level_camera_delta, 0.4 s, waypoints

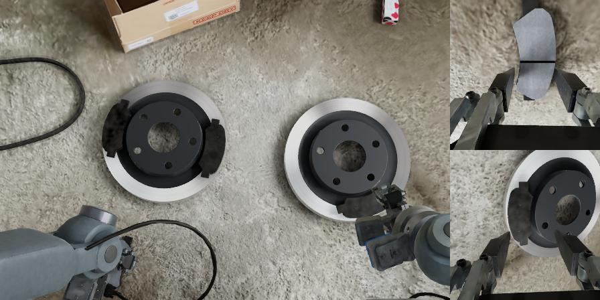R 278 1209 165, -10 93 34, -30 -36 88, 54. L -207 1314 77, 0 100 0, -95 0 32, 45. Camera 1331, 0 98 22, 100 0 0

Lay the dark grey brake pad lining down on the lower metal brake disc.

R500500500500500500499 L500447500499500499455
